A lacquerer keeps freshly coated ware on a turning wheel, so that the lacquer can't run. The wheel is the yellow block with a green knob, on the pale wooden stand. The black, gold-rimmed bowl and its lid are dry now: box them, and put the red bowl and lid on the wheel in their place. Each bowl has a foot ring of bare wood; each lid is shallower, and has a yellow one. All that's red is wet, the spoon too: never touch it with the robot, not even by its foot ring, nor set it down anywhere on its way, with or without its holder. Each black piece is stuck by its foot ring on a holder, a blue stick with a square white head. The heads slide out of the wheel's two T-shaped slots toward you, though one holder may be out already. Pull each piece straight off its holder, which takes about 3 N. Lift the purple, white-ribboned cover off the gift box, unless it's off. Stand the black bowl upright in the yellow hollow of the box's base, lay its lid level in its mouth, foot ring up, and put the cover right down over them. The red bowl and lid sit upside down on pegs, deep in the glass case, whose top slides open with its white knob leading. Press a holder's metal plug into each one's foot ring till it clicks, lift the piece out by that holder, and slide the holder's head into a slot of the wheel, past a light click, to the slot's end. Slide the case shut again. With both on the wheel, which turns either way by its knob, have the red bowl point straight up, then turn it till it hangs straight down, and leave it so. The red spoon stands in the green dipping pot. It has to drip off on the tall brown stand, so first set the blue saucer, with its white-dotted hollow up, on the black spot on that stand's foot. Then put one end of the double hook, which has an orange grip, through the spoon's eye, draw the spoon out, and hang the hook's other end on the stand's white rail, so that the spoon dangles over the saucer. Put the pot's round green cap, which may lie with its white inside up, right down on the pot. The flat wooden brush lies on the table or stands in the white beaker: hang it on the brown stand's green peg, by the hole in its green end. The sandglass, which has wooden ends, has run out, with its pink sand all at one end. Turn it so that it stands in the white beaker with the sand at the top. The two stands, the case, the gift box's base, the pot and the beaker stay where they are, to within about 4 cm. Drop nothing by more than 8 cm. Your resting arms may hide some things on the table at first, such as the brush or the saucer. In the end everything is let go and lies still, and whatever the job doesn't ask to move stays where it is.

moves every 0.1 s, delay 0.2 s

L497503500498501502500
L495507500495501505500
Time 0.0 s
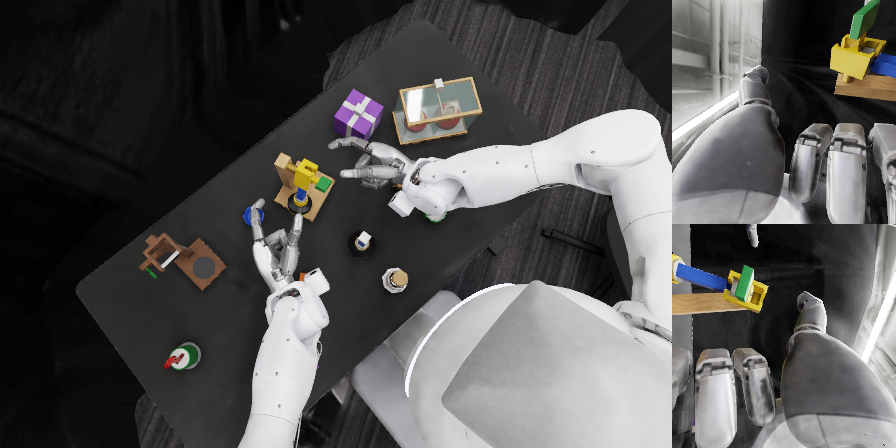C578 R501704321404492475525438425096e619657309 L474696294537480590428556542096e470662173

L489514501490502511500
L483521501486503516500e497494499
L479524501483504519493e497492501
L478529500480504520493
L478527501481504521494
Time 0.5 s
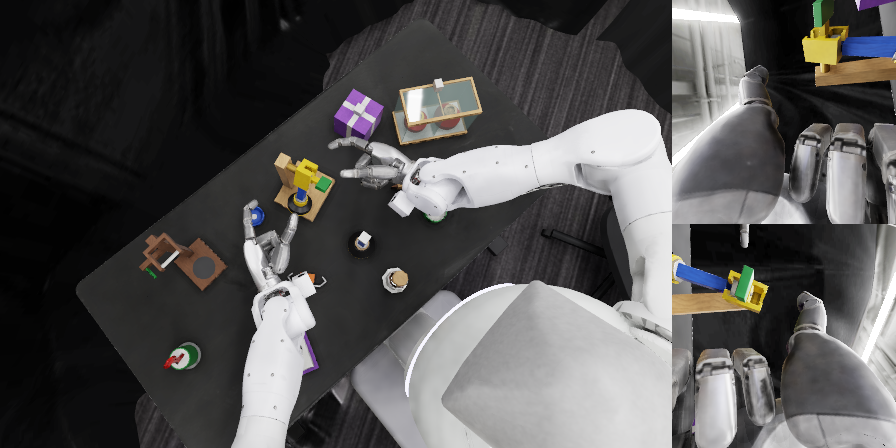C578 R501704321404492475525438425096e619657309 L468704294543504590420548537094e469659174

L478527502481504521500
L478527503481504521500
L478527503480504521500
L479527502480505521493
L479527502481505521493
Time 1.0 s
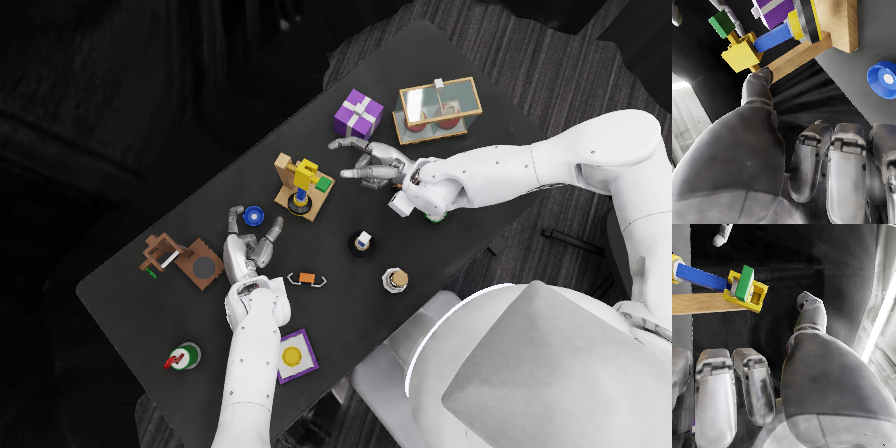C578 R501704321404492475525438425096e619657309 L457719295539552576408526529086e467651182

L481525502482504519495
L484523503484504517500
L489516502489503512500
L494509502493502507500
L496504501497501504500
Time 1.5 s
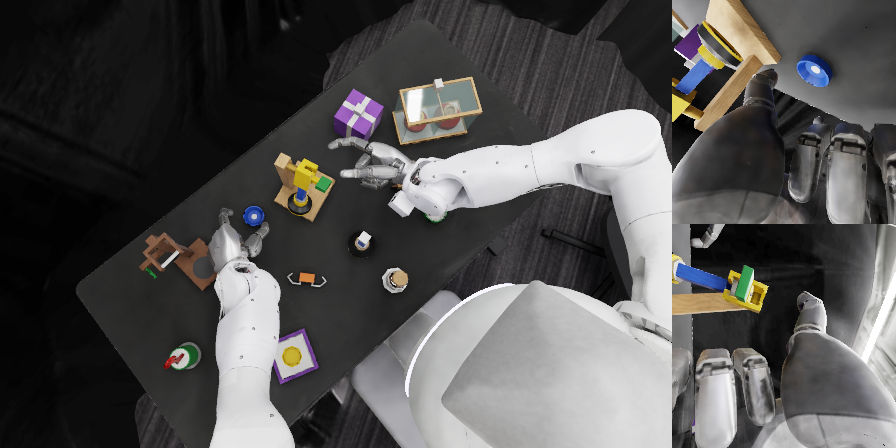C578 R501704321404492475525438425096e619657309 L447733296519584551405503532076e470647195

hold
hold
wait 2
L501505502
L502510505
L504516509
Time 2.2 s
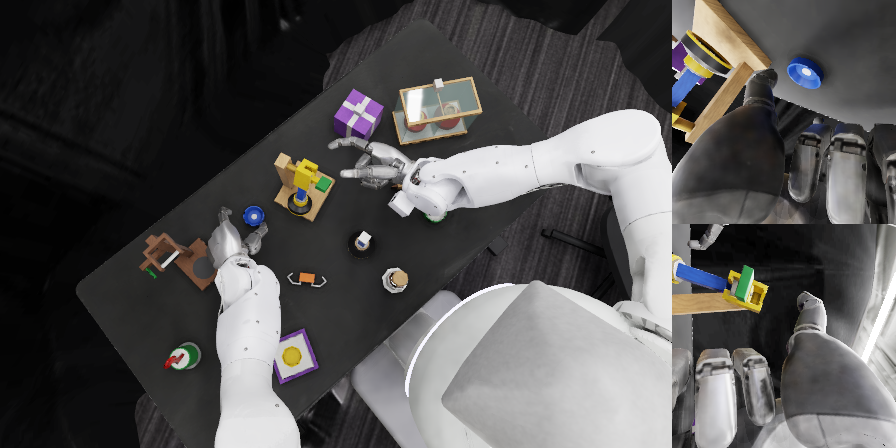C578 R501704321404492475525438425096e619657309 L445735296516587547406499533076e472648199

L505520512
L506517509
L505512506
L502507504500500499481
L502504503500500499481
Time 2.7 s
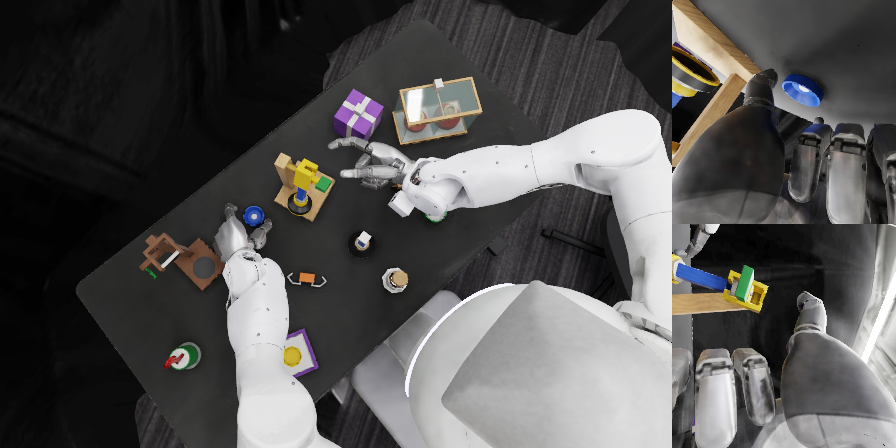C578 R501704321404492475525438425096e619657309 L447743301515587547406499533076e477655204

L501502501500500500475
L501501500500500500483
L500500500500500500490
L500500500500500500490
L500500500500500500490
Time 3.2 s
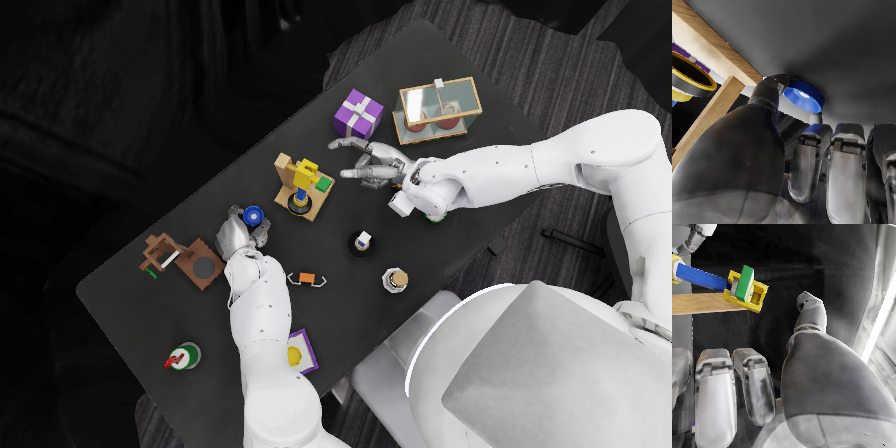C578 R501704321404492475525438425096e619657309 L447744302516587547405499533050e478656205

L500493500
L500485500
L498481500
L498482500
L498489500
L499496500
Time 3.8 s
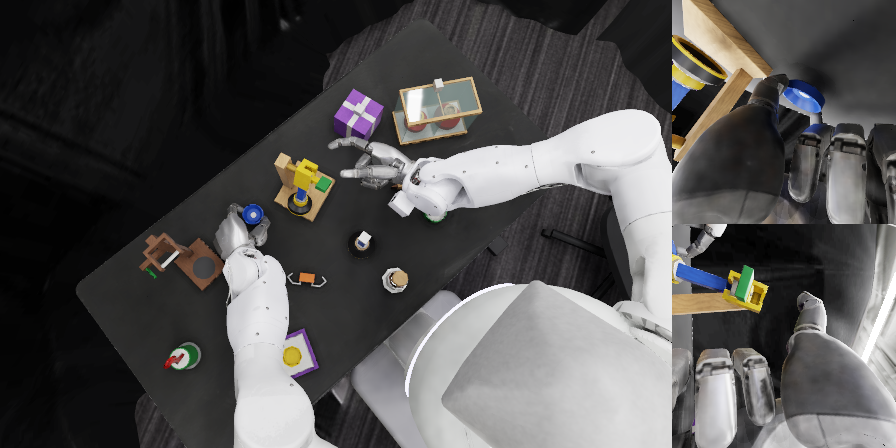C578 R501704321404492475525438425096e619657309 L448739302516587547406500533050e476652204

hold
hold
hold
L496499494500498500490
L493499487500497500490
L486499473500494499490
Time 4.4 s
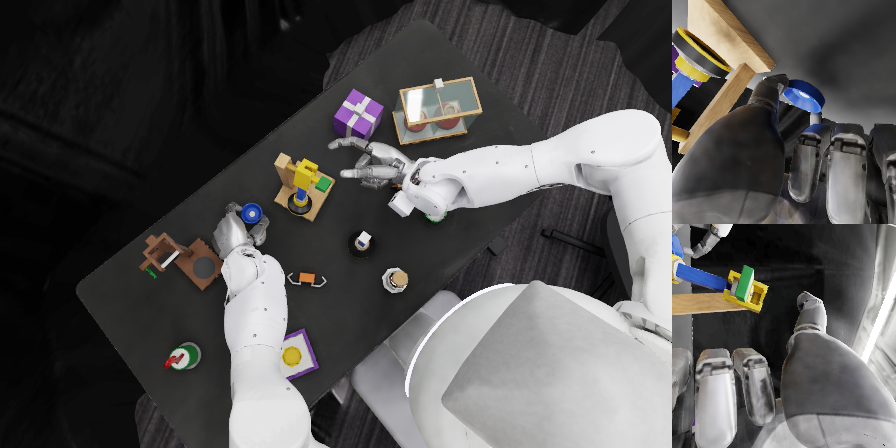C578 R501704321404492475525438425096e619657309 L447737301516587547405500532050e474650202

L480498461501491499490
L473496453501491500490
L470495451500491500490
L467494450499491500490
L467494450499492499490
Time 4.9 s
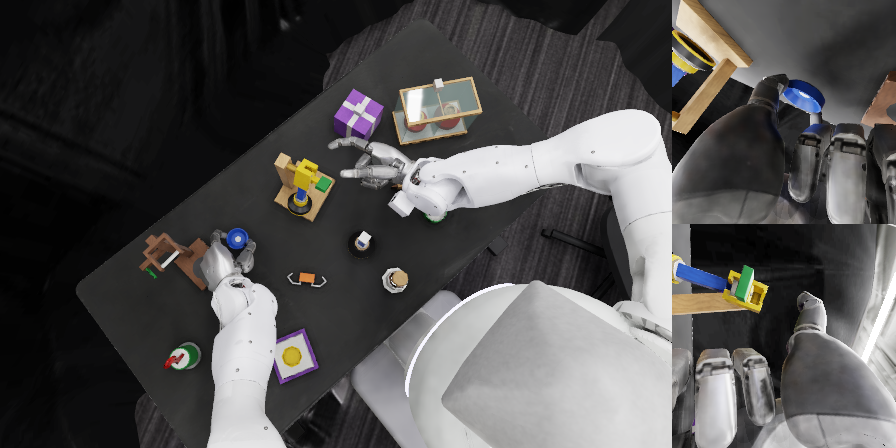C578 R501704321404492475525438425096e619657309 L438736283511586550402500520050e468646190

L467499470500494500490
L466503491500495501490
L477504503500497501490
L486504508
L495503506
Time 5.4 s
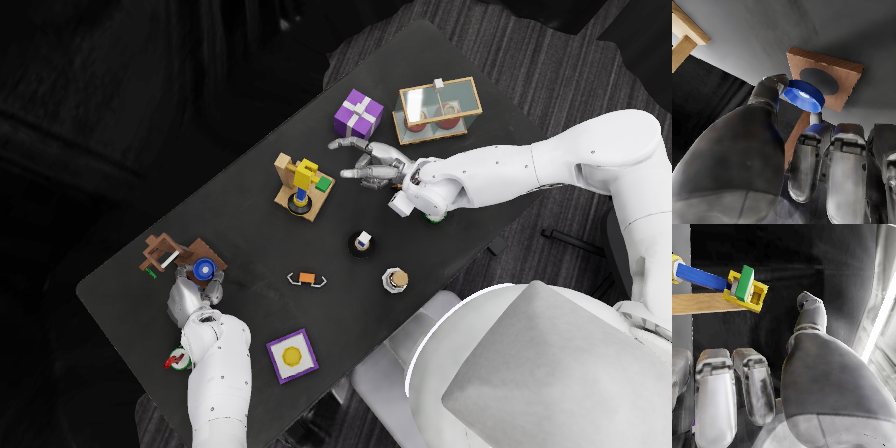C578 R501704321404492475525438425096e619657309 L420735267504587550400500508050e465644180

L501501502
hold
hold
hold
hold
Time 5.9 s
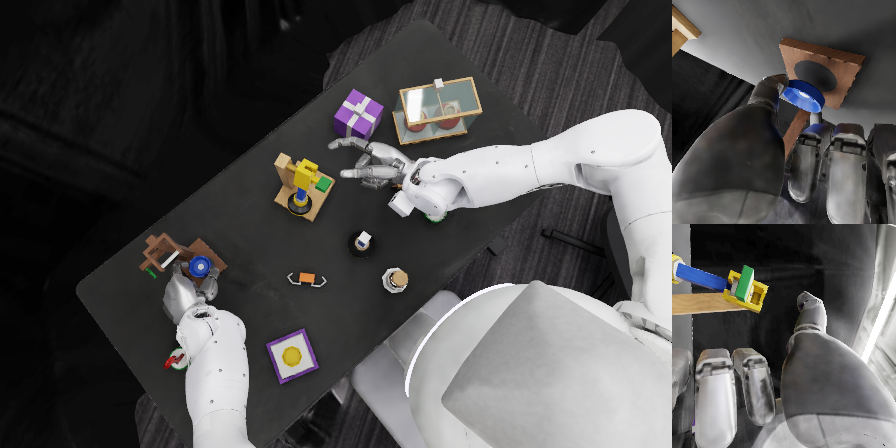C578 R501704321404492475525438425096e619657309 L418736269503587550400500507050e466646182

L499503500499499501490
L499506499
L501509500
L501511500
L501510501
L501507501
L501503501500501500514
